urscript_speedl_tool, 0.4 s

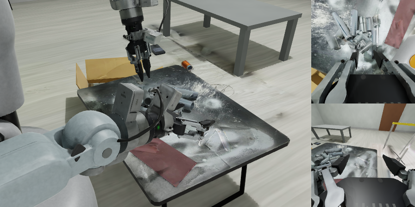R 102 408 590, 72 26 64, 67 -1 -74, 92. L -34 457 871, 19 96 -21, -47 -10 -88, 41. Camera 823, 0 54 84, 100 0 0

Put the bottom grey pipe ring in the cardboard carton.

speedl(in_tool([0.000, 0.000, 0.000, 0.00, 0.00, 0.00]), a=5) # right
rq_move(0) # right
speedl(in_tool([-0.008, -0.014, 0.001, 0.03, 0.12, -0.67]), a=5) # left
rq_move(132) # left
